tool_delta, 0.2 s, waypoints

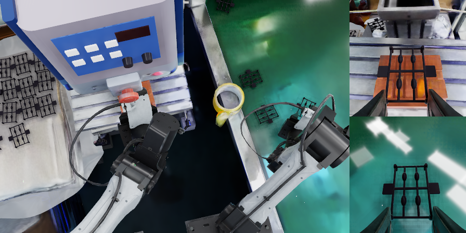R 387 1176 302, 37 56 74, 89 0 -45, 40. L -91 925 264, -24 55 80, 96 1 28, 40. Camera 1212, 0 97 25, 100 0 0

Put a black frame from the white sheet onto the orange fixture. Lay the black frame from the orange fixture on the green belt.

R498502508500501500496 L497502509499500500494
